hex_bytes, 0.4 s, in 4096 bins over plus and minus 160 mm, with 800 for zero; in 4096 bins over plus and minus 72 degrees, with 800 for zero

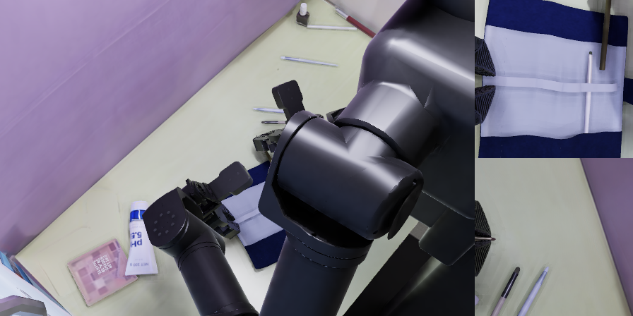R 55 1193 664, -41 78 46, 85 15 51, 4. L -12 1203 462, 37 90 22, 50 0 -86, 11. Camera 1220, 0 89 46, 100 0 0

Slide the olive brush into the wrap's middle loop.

7927FA7BE80880F805FFF800800800800800800FFF
